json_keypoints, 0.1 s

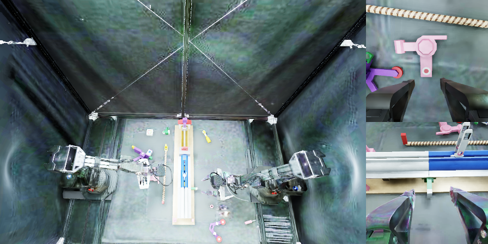R -25 -117 116, -3 84 -55, 100 4 0, 48. L 23 206 65, 2 -2 -100, -99 -13 -2, 40. Camera -208 17 1216, 45 -1 -89, 2 -100 2
{"right": {"points": [-21.2, -217.7, 181.3, -59.3, -118.9, 115.6, 8.6, -115.9, 115.9]}, "left": {"points": [20.7, 207.8, 184.9, -6.7, 202.1, 64.5, 52.5, 209.7, 65.5]}}

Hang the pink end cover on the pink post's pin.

{"right": {"points": [-21.0, -217.8, 181.5, -59.4, -119.0, 115.6, 9.0, -115.9, 116.0]}, "left": {"points": [21.4, 207.0, 181.1, -6.1, 202.7, 60.7, 53.2, 210.4, 61.7]}}
